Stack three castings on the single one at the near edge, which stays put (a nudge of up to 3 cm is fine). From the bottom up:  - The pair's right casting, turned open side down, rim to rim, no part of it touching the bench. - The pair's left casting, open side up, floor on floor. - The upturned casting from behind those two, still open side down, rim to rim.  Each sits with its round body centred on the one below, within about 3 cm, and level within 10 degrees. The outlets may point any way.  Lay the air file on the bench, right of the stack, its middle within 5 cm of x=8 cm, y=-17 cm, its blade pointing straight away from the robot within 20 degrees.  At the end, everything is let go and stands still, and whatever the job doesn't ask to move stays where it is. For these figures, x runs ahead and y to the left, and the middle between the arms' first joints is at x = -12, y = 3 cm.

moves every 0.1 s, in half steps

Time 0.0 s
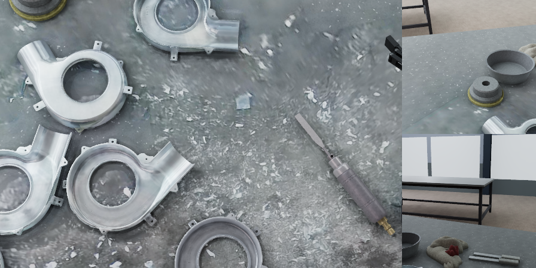C573 R572685343454526585587497548064e591678227 L415684309504555583600502494065e436675214

R498504497494500497490 L509502495495504503463
R497510490487500493490 L517502493489508504463
R493518479472500483493 L536504487476516511474
R490528469459500475500e574472530 L552508478466524517492
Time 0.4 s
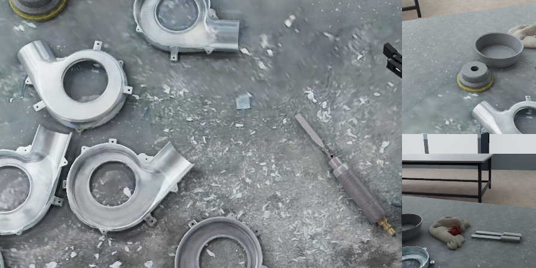C573 R570688340457543579588502547055e595676230 L421686306508566575599505486030e431672218

R490532457448498465500e589460570 L572512469456532520500
R497538449441498460500 L581518464449536524500
R494538444441496460500 L595528461448540526500e462432588
R491538439442496461500 L602536457449538524500e488438589
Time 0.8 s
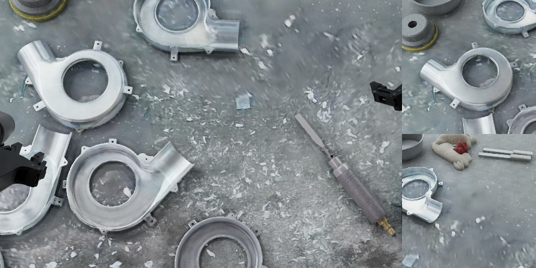C573 R568696329469578555588502547055e608668249 L437691299511587547592509462029e423662232

R489542426440496462500 L605548453453536522500
R486546416441496464500 L608554456458532519500
R485550403442498466500 L607562459465528515500e554488559
R483552395444498469500e456470561 L604564461470524512500e550490545
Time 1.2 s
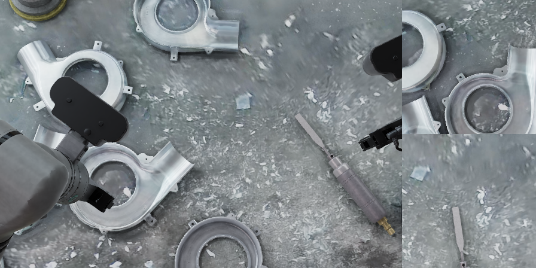C573 R565709308495599509588500547055e600659272 L461705289504599512579504439029e432656248

R482546405453498478500e471478539 L583554468477518508500
R490536421464500481500 L571546475485514506500
R495524446477500488500 L546532484491506505500
R491514464485498494500 L531520490494504501500e501484513
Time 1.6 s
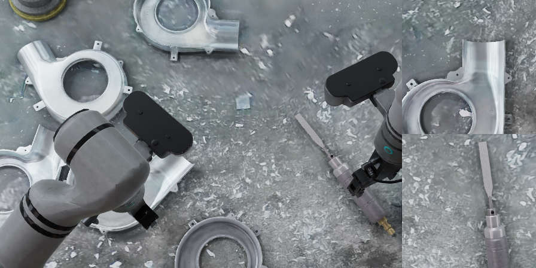C573 R564715293507599486588501547055e594657277 L473713283500600501574500432029e440657252

R497506483494500497500e507488508 L512508498e485480510
R497502495e513486507
R503498505
hold
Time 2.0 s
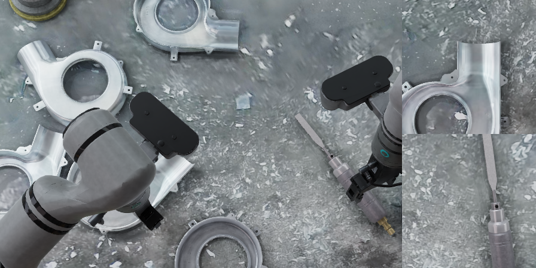C573 R563716292508598484588501547055e595656277 L474714283500600500573500432029e439655254

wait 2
R498516501500494500500 L505510504
R499532503500490500500 L507520508
R498558505500486500500 L519544517
R498580505500482500500e513502490 L527564524e513504502
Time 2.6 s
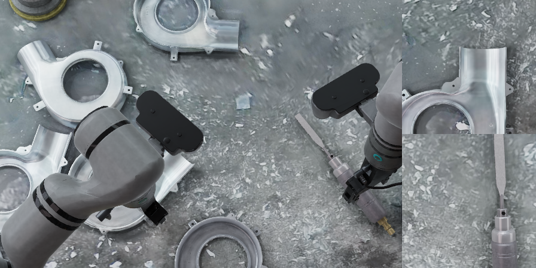C573 R563725293509598485583500555055e595657276 L476721286500600500573500432029e440656253

R498572501500490500500e511502491 L524568519e512506500
R502552503 L518560515
R501540502 L511552508
R498532497 L506544499
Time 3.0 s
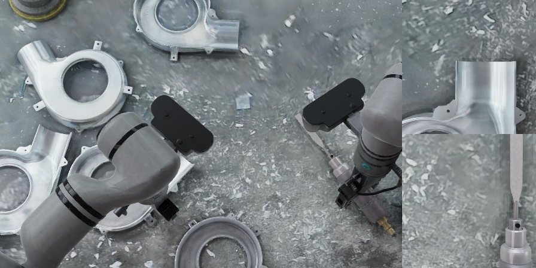C573 R563735294510599486582500557055e596658274 L479732289500600501573500432029e442658253

R498518497500498500460 L503534498
R499508498500498500460 L503526496
R499504498498500501460 L502514499502502499471
R498502497499500503472 L501508497500502500471
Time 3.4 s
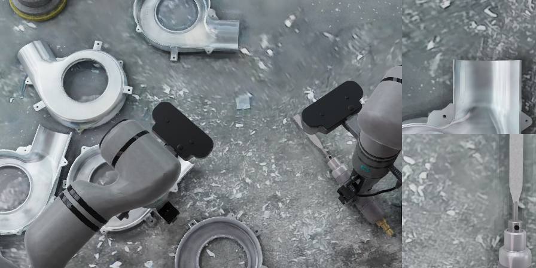C573 R563737294510599486581500558030e596659274 L479737289500600501573500432011e443659252

R498502497501500502472 L502504499500502500482e494492506
R499504498500500500472 Le494492506
R499502498
R498502497
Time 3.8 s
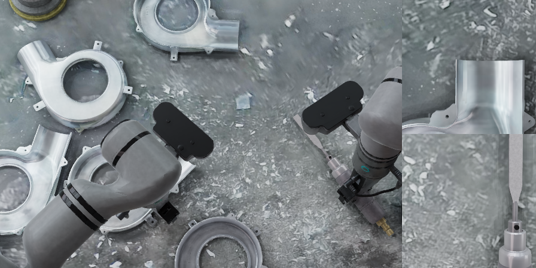C573 R563737294510599486581500558030e596659274 L479737289500600501573501431005e442658252

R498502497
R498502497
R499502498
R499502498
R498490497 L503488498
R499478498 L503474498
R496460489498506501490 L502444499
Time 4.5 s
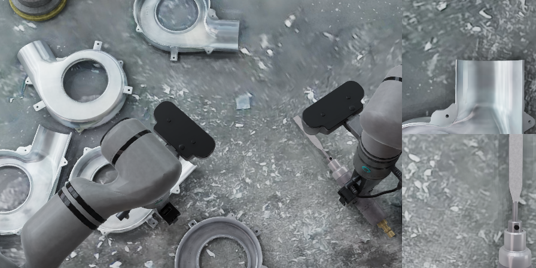C573 R563734292509598485582501557030e597659274 L479733288500600500573500431005e441657253

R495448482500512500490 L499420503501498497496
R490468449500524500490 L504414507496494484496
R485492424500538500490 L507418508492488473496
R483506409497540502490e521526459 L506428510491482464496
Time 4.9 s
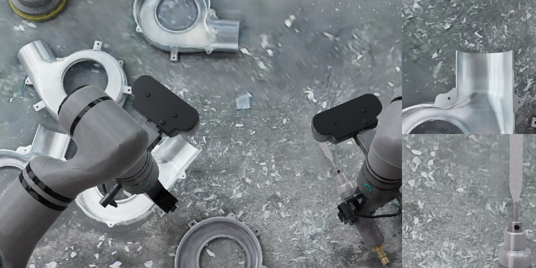C573 R560729281506598484593500537030e598662270 L481716289515599497576486436002e437652255

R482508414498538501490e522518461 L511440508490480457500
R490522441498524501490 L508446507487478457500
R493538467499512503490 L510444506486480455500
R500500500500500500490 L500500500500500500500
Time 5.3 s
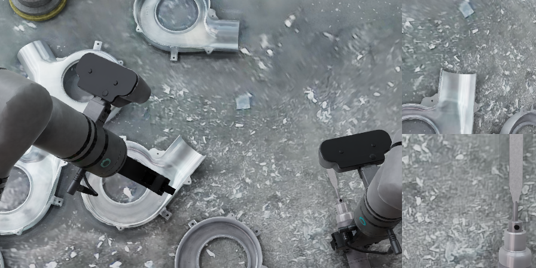C573 R559733271503598482597501522030e601665263 L483706291541591494577462448000e431651252

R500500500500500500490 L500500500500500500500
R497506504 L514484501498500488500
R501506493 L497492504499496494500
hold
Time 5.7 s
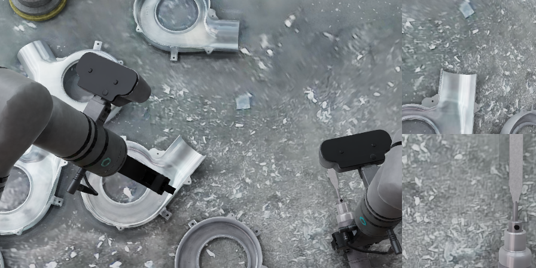C573 R559734271503598483598501522030e601665263 L484705291543590493576460448000e431651252

hold
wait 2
R497506499 L500510500501502506528
R497512499 L502520499502504512528
R498516497500502500490 L507542501506506524522
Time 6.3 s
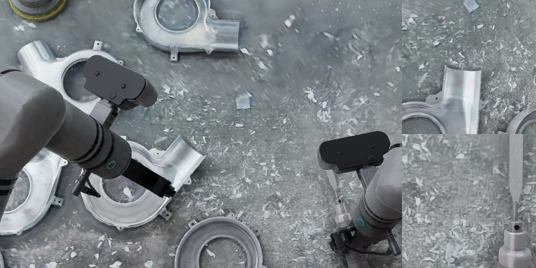C573 R558735271503599483598501522030e601665263 L483709291536593494578466447024e433651253

R500514496 L511560503510510534506
R500510496500502500524e506494503 L513570502509514541500
R500506500500502500524e508490507 L514574504511514544500
R504500503500500500520 L514568501510512534500
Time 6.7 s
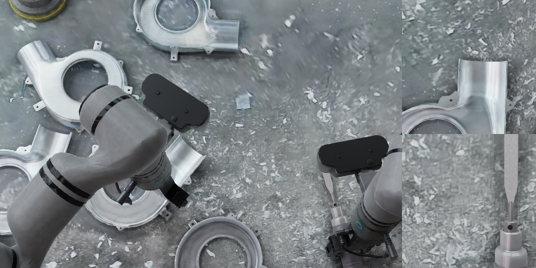C573 R558737270502599483598501521050e602665263 L485723291508600499579493439027e442653256

R503500501500500500505 L513560499507508521500
L505552502503502510500
L505544502
L500536500
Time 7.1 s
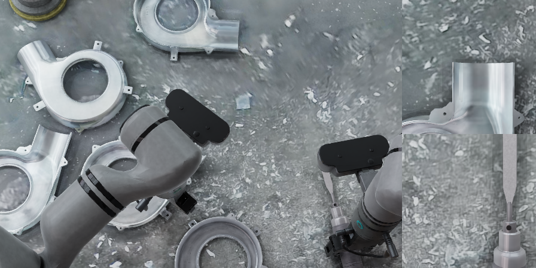C573 R558737270502599483598501521052e602665263 L486733292501600501578500437027e447656256

L501528497
L502516499500500500473e498492505
L502508499500500500473e496488509
L500500504501500502484
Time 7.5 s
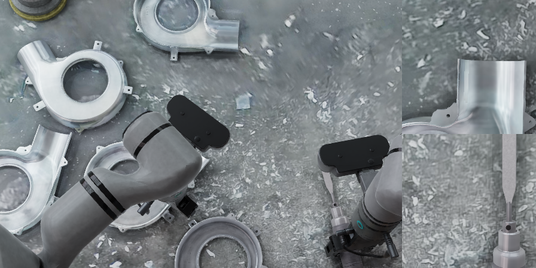C573 R558737270502599483598501521052e602665263 L486736291501600500578500437005e447656256

Re502494508 L499500503501500502495
Re502494508 L501500502500500500495
L500500500500500500495
hold
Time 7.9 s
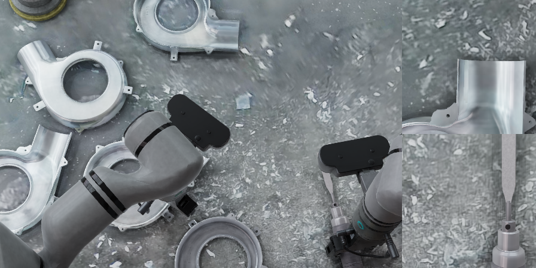C573 R558737270502598483598501521052e603664264 L486736291501600501578500437005e447655256

hold
R499488503 L501488502
R501474502 L501474502
R497448502498502501500 L501444502
R494426501495504503500 L499422503501500497496
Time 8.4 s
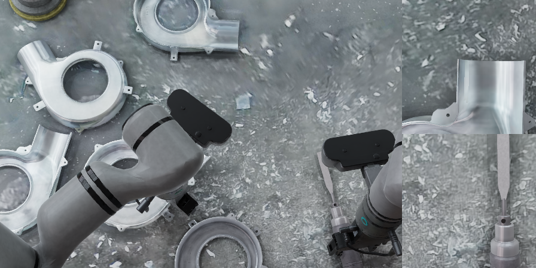C573 R558729270501598481598502519052e603662266 L486729291501600500577499437005e445653258

R479432507485512515506 L501414506498494485496
R467444511474522524506e524462526 L502418508494488473496
R453446515463532532500e527462519 L500430509491484464496
R444442522458538539500 L501440506488482458496
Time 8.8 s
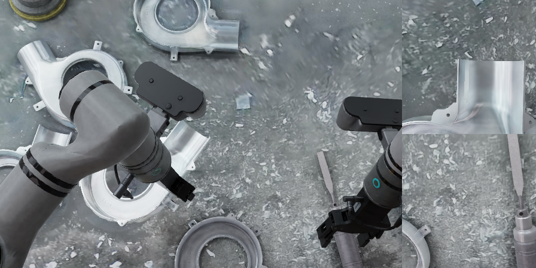C573 R551718272482592466598520503058e605656271 L488714292519598497579483442005e439649258

R440442520454542541500 L501444506487478457496
R438440516453542542500 L504444507489478456496
R436440517452542545500 L506444506489480456496
R436440517452542545500 L506444506489480456496
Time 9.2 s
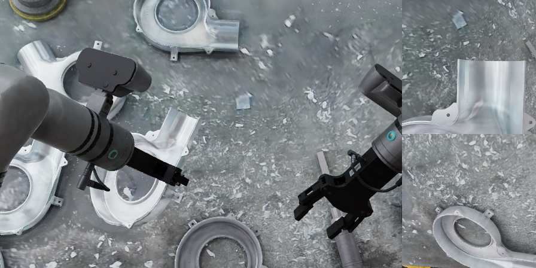C573 R536704277439561450579545458058e604658270 L489701293554584494575449458005e430650252

R436442517453542542500 L506442506488480454496
R436440517453540542500 L506444506488480454496
R438442516454540544500 L506442506488480454496
R441444517455540543500e484538459 L506442506488482454496
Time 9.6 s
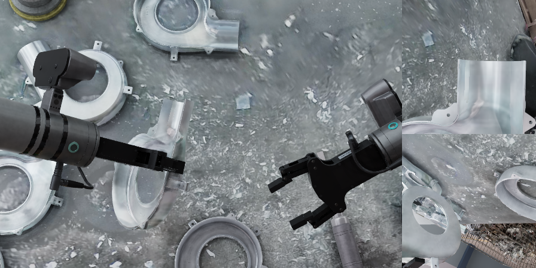C573 R523691281412522459547545424058e600664265 L491689294579561497558424473005e427653247

R450454514460532536500e486536458 L507440508488482454496
R461462512468526529500 L510440506488480454496
R473474508479518521500 L510440506490480453496
R482484505488512511500 L508442507490482453496
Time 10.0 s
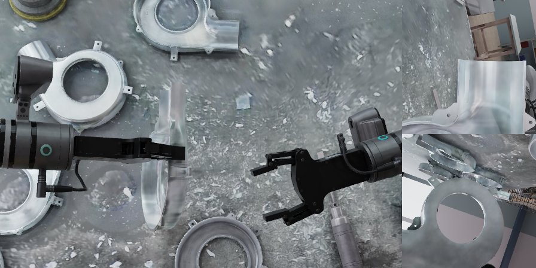C573 R516684283404498472526535410058e598670258 L492677296594533506533407486005e427658241

R493490504494506506500 L508440507487482452496
L507438505487482452496
L507444505489482456496
L507448508491482459496
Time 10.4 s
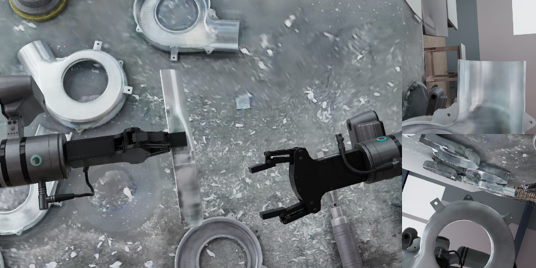C573 R516684284404496473524534409058e597670257 L493665297599503517503400496005e430665235

L505462504493488472496
L502476503496494481496
L501486502500496491496
L501494502
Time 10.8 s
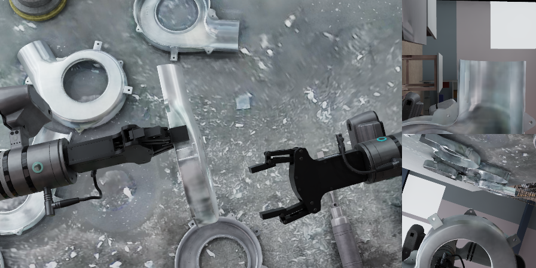C573 R516684284404496474524534409058e597671257 L494662297597493521493400498005e434669232

L499496503
L499496503
hold
L499496503
L499496503
L499496503
L499496503
L501496502
hold
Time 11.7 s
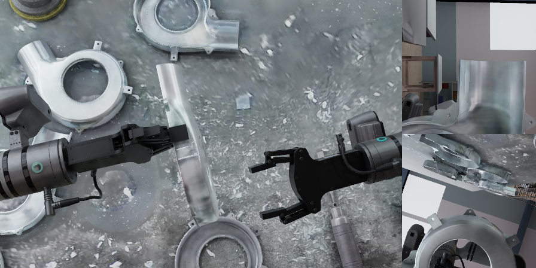C573 R516684284404496474523534409058e597671257 L494661298597492522493400498005e434669232

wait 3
R486506499
R472510495
R450514489503500501500
R434514484
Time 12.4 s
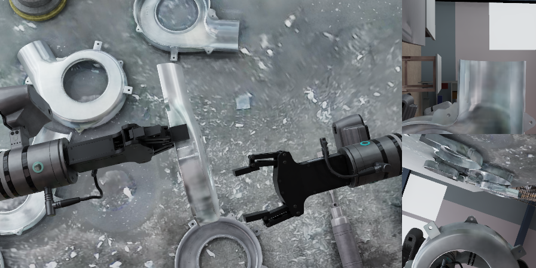C573 R510685283403496474523535409058e594672256 L494661298597492522492400498005e434669232

R438508484
R451502486
R465500490
R472500490
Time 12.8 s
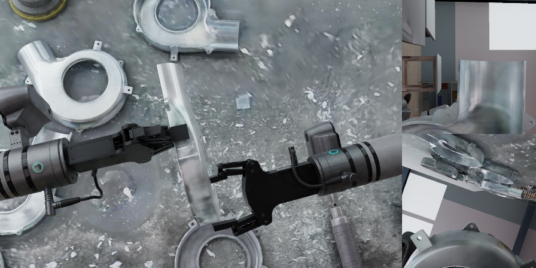C573 R499686280404495474523535409058e589675254 L494661298597492522492400498005e434669232

R483500494500500500460
R491500496500500500460e511496503
R497502499500500500460e515494506
R502500503502500499465
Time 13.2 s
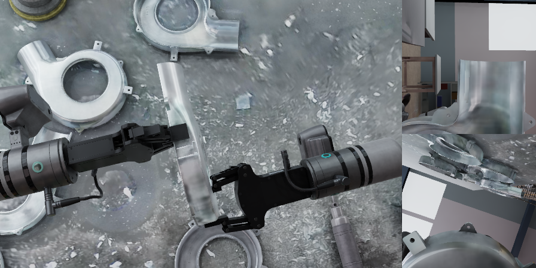C573 R497686279404495474523535409037e590674253 L494661298597492522492400498005e434669232

R500500504500500500465
R500500504499500498465
hold
hold
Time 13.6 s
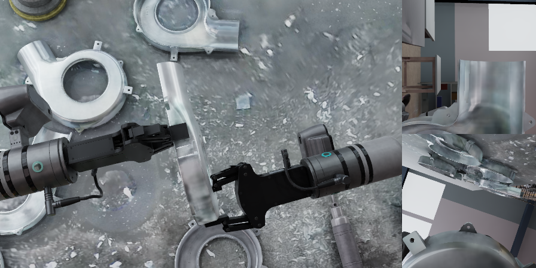C573 R498686279404495473523535409037e590674254 L494661298597492522492400498005e434669232

L499502498500502500524
L497502499500502500524
R503500501 L485500497500500500519
R503498498 L470500496501498502505
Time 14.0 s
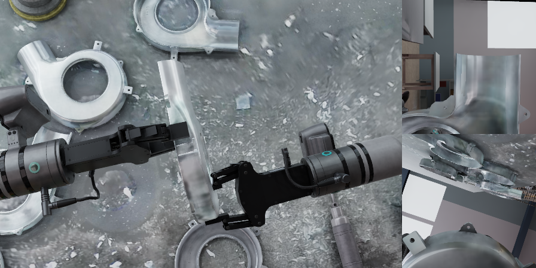C573 R498687280404496474523534409037e591674254 L492661297597491521491400498026e432668233

R505502497505496497490 L434498489
R507508496510492492490 L406498484500500504500
R513518490521482484490e522474543 L398508486499504523500
R520528487529472475490e525462557 L405516489501506538500
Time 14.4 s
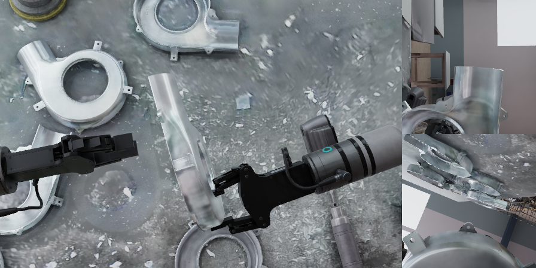C573 R500690278407507465535541415037e593671260 L475661293598500519501400498027e422659234

R527534492539466467490 L414528493503510558500
R530540488543462462490 L424540494501514572500
R532540487545462461490 L427542500503516579500
R533540489545462461490 L426548498503516579500
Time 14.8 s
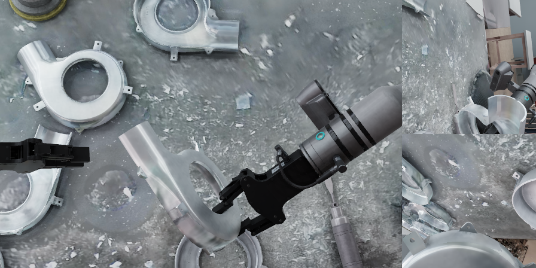C573 R506698275425544450566548443037e595661272 L459670292587548509548413495027e412642240

R532542491543462462490 L426560498503516579500e475428509
R532542491543460462490 L427572497502514577500e481446504
R531540490545460461490 L429586500503514576500
R529538491545460461490 L433602498503514576500
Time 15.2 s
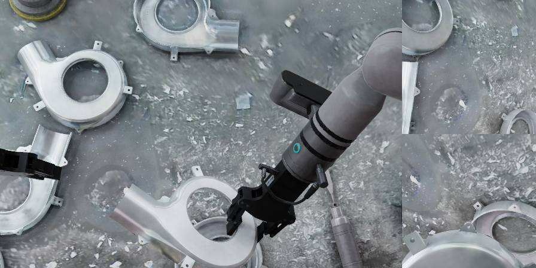C573 R513708273457577452590538479037e590652282 L445686291549587502586452486027e409633241

R530540492543460462490 L442614498503514571500
R528540493543460462490 L452620497502514565500
R526534493541464466490 L466606496502510549500
R520530491536466471490 L478588498502508536500
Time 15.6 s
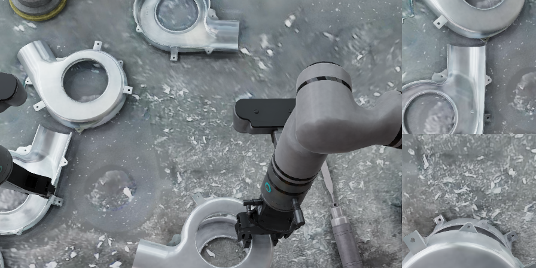C573 R520716272491595471599513511037e578646289 L436709290509600500597492478027e412638242

R516534491528472476490 L486560499501506522500
R509536488520478482490 L494538501501504513500
R506532490511488491490 L496518505501500506500
R501526490 L499506503
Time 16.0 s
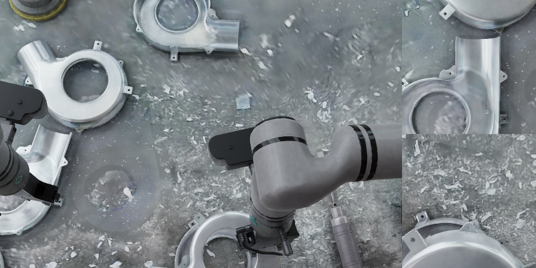C573 R522723270504598483597500524037e569646289 L435715289500600500597500476027e414642243

R500514496 L497500504
R498504497 L497500504
L497500504
L497500504
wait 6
R498510501 L501510506
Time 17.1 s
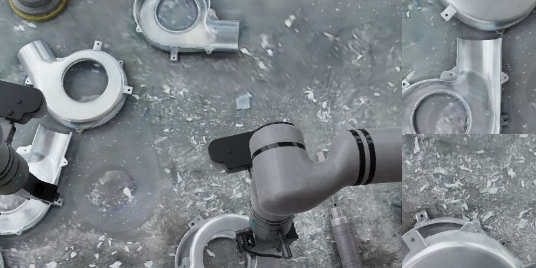C573 R522724269504599483597500524037e569647288 L435716290500600500597500476027e414642243

R496520500499502498490 L502518512
R495524498 L508538527
R494524497 L513556541500502500500
R496516497497500499521 L514562533
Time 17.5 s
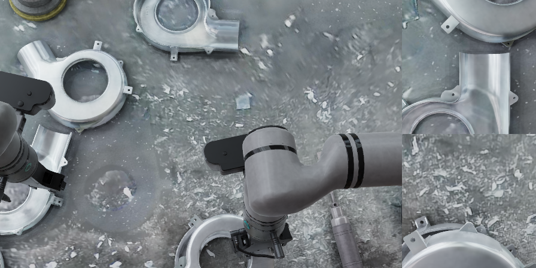C573 R520729269505598483597499523037e568649287 L436724296500600501597500476027e419644246

R502506499497500499521 L513560523
R502502499500500500518 L508550510
R502500499500498500505 L508542502
L503532498
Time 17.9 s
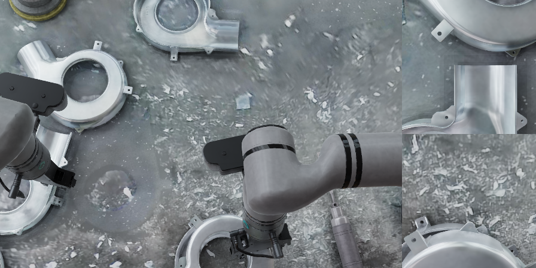C573 R520729269505598482597500523056e568649287 L437734298500600501597500475027e423648248

L503526496
L501516497500500500473
L503508496500500500473
L501504497500500500483
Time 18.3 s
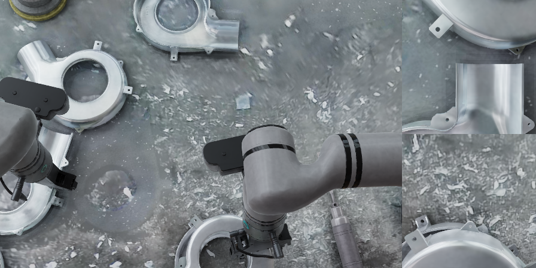C573 R520729269505598482597500524056e568649287 L436736298500600501597501475005e423649248

L503504498
L503502498500500500495
L503502498500500500495
L503502498
L503502496
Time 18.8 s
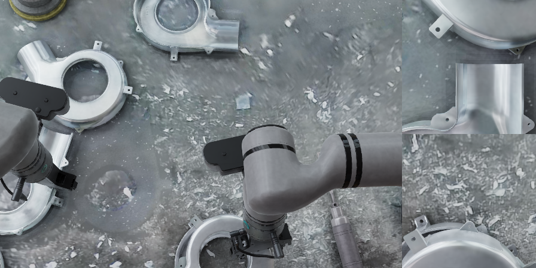C573 R520729269505598482597499524056e568649287 L436736298499600501597501475005e423649248

L503502496
L503502498
L503502498
R499488503 L502488499
R498476505 L501476497
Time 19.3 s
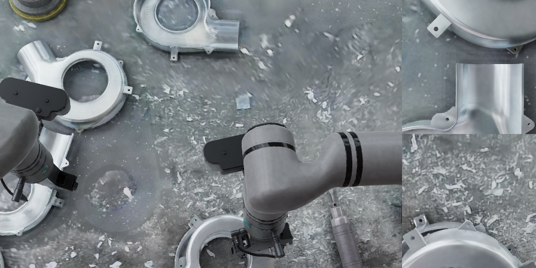C573 R521728269505598482597499524056e568648287 L437735298500600501597501475005e423648248

R499452510 L502440499
R505434513 L501410502
R537446516 L515410503503486501496
R567466518 L530424497501474502496
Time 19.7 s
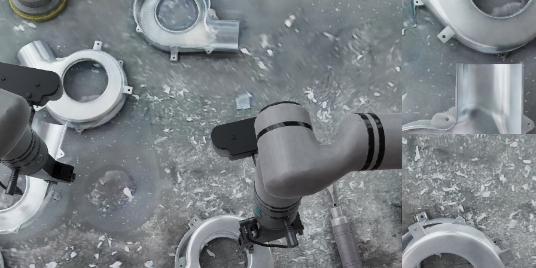C573 R525717272505598482597500525056e573643290 L440720297500600501599501483005e421644249

R599480518 L558456489498462501496
R614484519 L576480488498452501496
R621488520 L591496483498448501496
R618488519 L595498486500446500496
